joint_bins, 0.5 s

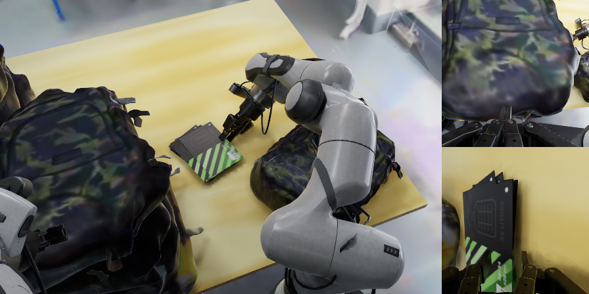R joints -61 77 26 -67 13 113 -45, 552 -566 34, 19 70 -69, -13 -67 -73, 42. L joints -16 -53 2 -155 -21 125 23, 356 96 551, 32 -41 -85, -52 -83 21, 0. Camera -77 119 1252, 41 -43 -81, -72 -69 0

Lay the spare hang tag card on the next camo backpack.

127 124 129 122 130 130 128 122 128 128 128 128 128 128 128 0
